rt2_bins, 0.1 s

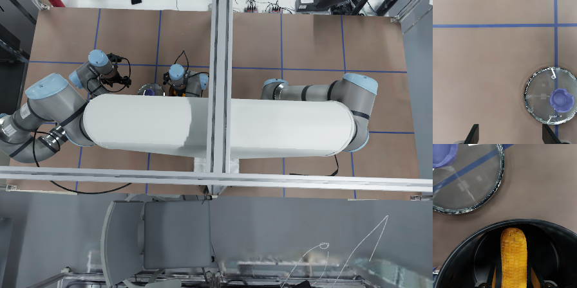R 387 210 42, -1 1 -100, 86 -51 -1, 53. L 385 544 169, 0 0 -100, -1 -100 0, 87. Camera -248 11 1616, 21 -1 -98, 2 -100 1

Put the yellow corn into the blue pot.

0 128 128 146 128 128 128 98 128 128 128 128 128 128 1
